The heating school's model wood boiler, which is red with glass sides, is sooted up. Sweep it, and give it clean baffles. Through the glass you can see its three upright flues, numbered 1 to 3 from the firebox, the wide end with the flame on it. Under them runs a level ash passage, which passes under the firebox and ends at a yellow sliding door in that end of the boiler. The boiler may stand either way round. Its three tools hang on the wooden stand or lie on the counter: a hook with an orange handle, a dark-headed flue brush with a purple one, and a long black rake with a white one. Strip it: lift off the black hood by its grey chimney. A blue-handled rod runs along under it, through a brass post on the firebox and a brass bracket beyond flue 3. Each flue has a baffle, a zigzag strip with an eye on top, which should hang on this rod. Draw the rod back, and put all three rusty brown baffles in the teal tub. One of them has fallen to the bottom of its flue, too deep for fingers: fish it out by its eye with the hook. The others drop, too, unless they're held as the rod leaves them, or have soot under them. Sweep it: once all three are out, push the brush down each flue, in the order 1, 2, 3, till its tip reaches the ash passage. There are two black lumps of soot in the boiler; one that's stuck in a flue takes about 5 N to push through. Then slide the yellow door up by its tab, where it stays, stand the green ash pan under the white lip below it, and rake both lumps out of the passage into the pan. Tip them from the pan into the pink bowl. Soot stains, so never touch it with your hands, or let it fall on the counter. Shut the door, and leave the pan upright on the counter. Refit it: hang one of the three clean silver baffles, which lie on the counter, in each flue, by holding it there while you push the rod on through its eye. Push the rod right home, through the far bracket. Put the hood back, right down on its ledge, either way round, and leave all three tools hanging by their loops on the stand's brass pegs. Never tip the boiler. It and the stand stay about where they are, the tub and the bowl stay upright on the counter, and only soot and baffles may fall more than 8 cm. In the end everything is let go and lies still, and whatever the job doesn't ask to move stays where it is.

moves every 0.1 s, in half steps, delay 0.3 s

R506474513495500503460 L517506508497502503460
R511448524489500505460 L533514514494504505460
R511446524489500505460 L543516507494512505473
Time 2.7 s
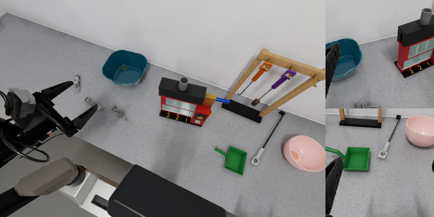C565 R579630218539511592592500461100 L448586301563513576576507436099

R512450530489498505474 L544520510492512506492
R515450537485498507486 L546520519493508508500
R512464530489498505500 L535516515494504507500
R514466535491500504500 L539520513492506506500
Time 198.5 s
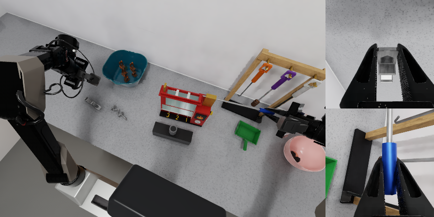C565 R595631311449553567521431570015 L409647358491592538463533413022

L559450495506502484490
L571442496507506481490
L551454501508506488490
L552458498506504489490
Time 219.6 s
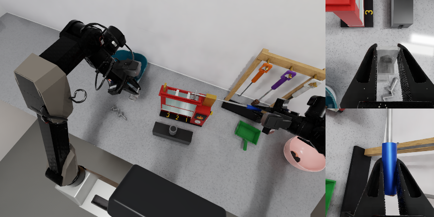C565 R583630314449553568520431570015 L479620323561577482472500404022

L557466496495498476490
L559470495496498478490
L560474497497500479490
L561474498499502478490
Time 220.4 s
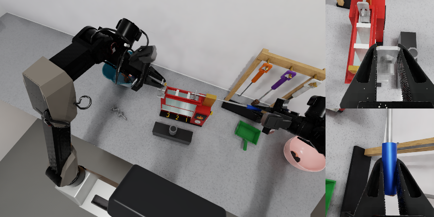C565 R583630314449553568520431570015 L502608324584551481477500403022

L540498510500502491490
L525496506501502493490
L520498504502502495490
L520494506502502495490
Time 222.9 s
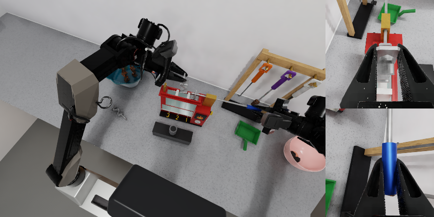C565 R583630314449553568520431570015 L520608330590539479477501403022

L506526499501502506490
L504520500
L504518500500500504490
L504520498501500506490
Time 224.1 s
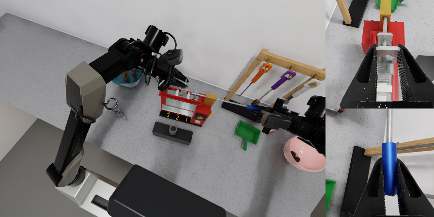C565 R583630314449553568520431570015 L522616329586547480477500403022

hold
L501520502
L501538502
L497548499
L497546497
R486500504 L497522499
R471500509 L497504499
R461500511 L498496501
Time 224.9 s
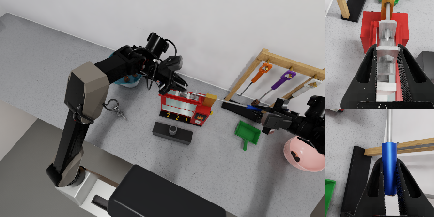C565 R583630314449553568520431570015 L522625329586547479477499403022

R462500509 L498494501
R470500507
R482500504
R484500503
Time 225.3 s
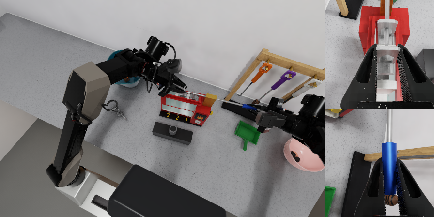C565 R579630315449553568520431569015 L522627329586547479477499403022

R482500504
R478500506
R478500506500500500490
R480500505
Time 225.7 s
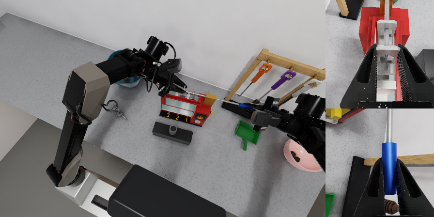C565 R576630316449553568520431569015 L522626329586547479477499403022

R486500502
R492500502
R494502501
R494500501
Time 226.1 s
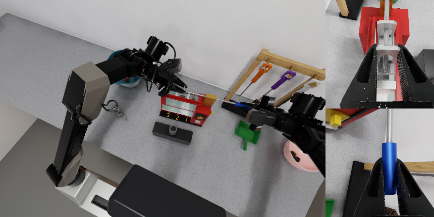C565 R573630317449553568520431569015 L522626329586547479477500403022

R494500501
R496500502
R496500502
hold
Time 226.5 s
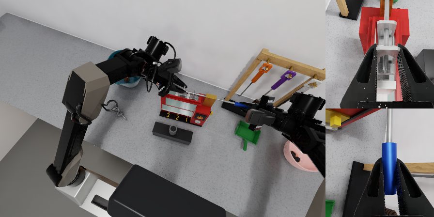C565 R572630317450553568520431569015 L522626329586547479477500403022

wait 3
L500510500498500501490
L499518503
L499516503497500499514
L500508500497500499514
L498504501498498501511
L499504503
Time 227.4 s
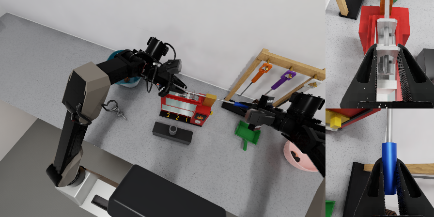C565 R572630317450553568520431569015 L522627329586547479476500403022

hold
hold
hold
L483474506
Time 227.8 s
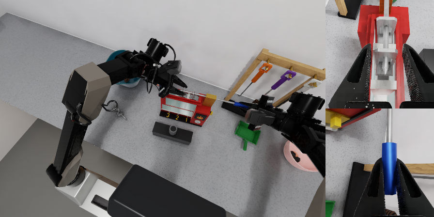C565 R572630317450553568520431569015 L522628329586546479476499403034

L467446509
L456448500508504507500
L452466487515510513500
L456492472514514522495
L459506468514514526495
L462516465514514525500
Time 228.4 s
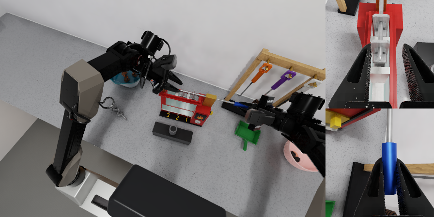C565 R572630317450553568520431569015 L515622328583551478474500403034

L462524465512514525500
L459526464512514525500
L458524466511512524500
L458528471510510522500
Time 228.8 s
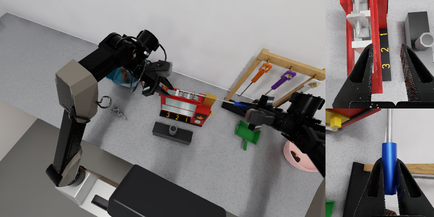C565 R572630317450553568520431569015 L506624323570568478465505406030

L458530475511508519500
L457532482512506517500
L456530485511506515500
L455530488511506515500
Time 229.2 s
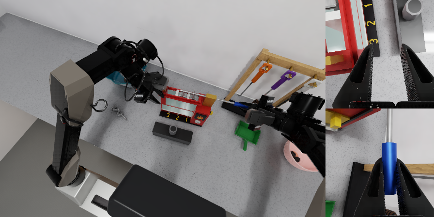C565 R572630317450553568520431569015 L497631319556580479458506409030

L455532492511504515500
L454534495511502515500
L453534498512502517500
L453534499512504517500
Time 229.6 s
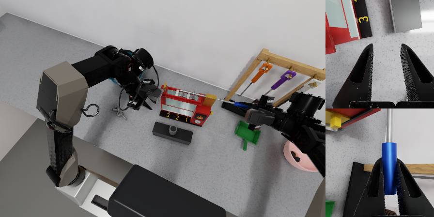C565 R572630317450553568520431569015 L489639317545588484453508412030

L453534499511506515500
L452534500510506517500
L452534500508504518500
L453534502508506518500
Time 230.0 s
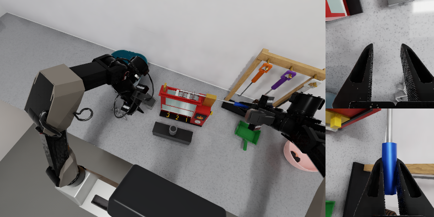C565 R572630317449553568520431569015 L480647317534594491450510414030

L452536500509508520500
L452536500509510520500
L452536500507510519500
L454534501507510519500
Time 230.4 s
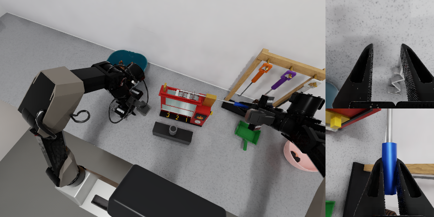C565 R572630317449553568520431569015 L470654317521598497445509417030

L461528500506508517500
L471524498504506514500
L484514499502504508500
L486512498501504506500
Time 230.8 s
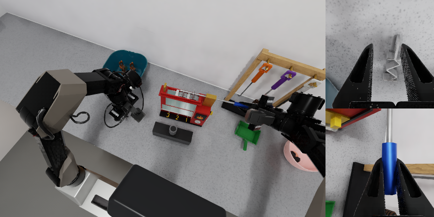C565 R572630317449553568520431569015 L461661318507600502438506422030

L485512500501506506500
L482512499501504506500
L486510502503502505500
L487510500503504505500
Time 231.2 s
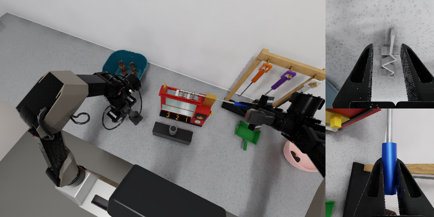C565 R572630317449553568520431569015 L457664318502600504435504424030

L487510500501504506500
L487510500501504506500
L492508502
L496504500
